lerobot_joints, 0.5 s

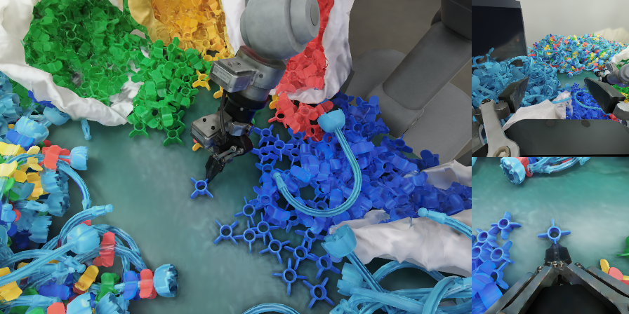R joints -146 -72 83 71 139 -12 35, 703 -60 18, 57 8 -82, 14 -99 0, 2. L joints 122 -34 -110 -138 -89 34 1, 418 339 387, 93 -26 -26, -26 -96 2, 88. Camera 801 144 541, -28 -35 -89, -76 65 -2
{"right_j1.pos": -146.4, "right_j2.pos": -71.6, "right_j3.pos": 83.4, "right_j4.pos": 71.4, "right_j5.pos": 139.0, "right_j6.pos": -12.0, "right_j7.pos": 34.7, "right_grip.pos": 2, "left_j1.pos": 122.1, "left_j2.pos": -33.9, "left_j3.pos": -110.1, "left_j4.pos": -138.2, "left_j5.pos": -89.3, "left_j6.pos": 33.6, "left_j7.pos": 1.3, "left_grip.pos": 100}

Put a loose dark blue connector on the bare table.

{"right_j1.pos": -147.0, "right_j2.pos": -71.9, "right_j3.pos": 83.2, "right_j4.pos": 71.0, "right_j5.pos": 138.7, "right_j6.pos": -11.7, "right_j7.pos": 34.5, "right_grip.pos": 23, "left_j1.pos": 122.1, "left_j2.pos": -33.9, "left_j3.pos": -110.1, "left_j4.pos": -138.2, "left_j5.pos": -89.3, "left_j6.pos": 33.6, "left_j7.pos": 1.3, "left_grip.pos": 100}
